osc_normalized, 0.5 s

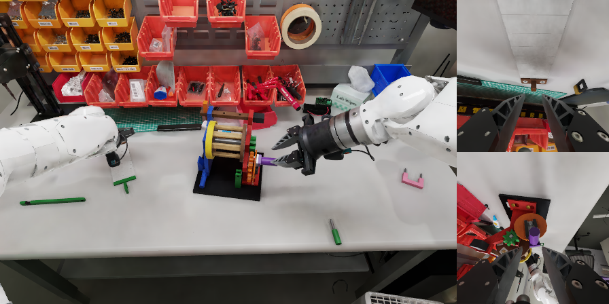R 530 -27 186, 18 70 -69, -98 5 -21, 34. L 650 466 63, 61 34 -72, -50 87 -1, 28. Camera 85 38 672, 67 7 -74, 10 -99 0

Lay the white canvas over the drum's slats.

[0.000, 0.000, 0.000, 0.000, 0.000, 0.000, 0.21, 0.029, 0.006, -0.024, 0.023, -0.010, 0.004, 0.31]
